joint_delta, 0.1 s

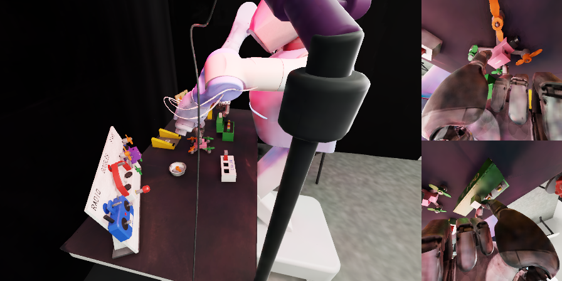R joints 141 -23 -80 112 -114 -42 26, 301 -151 131, 3 0 -100, 4 -100 0, 5, tips -45 -82 194, -43 -93 193, -28 -75 101, -8 -76 93, 11 -84 84. L joints 105 -14 -51 73 -103 -25 30, 416 9 49, 0 -2 -100, 19 -98 2, 42, tips -51 70 197, -49 121 196, -28 79 96, -7 80 91, 13 87 82. Camera 236 816 597, 12 -82 -55, -99 -15 0

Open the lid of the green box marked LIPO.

R480509510461532494536499m500500500 L500500500500500500500503t500500500i500500500
